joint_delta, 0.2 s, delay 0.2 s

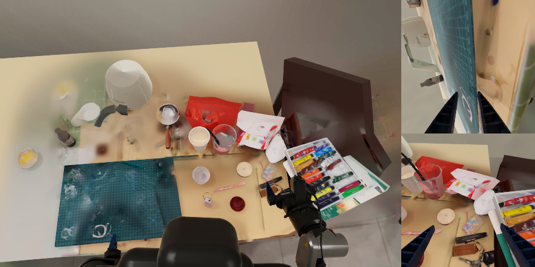R joints 18 -22 -33 -143 122 -70 71, 345 -309 176, 80 23 -56, 27 -96 0, 101. L joints 58 45 -38 -127 82 -47 -114, 128 297 35, 85 18 -49, -50 0 -87, 28. Camera 66 -34 1246, 39 2 -92, 5 -100 0

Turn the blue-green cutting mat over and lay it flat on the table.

L521493483524449486463499
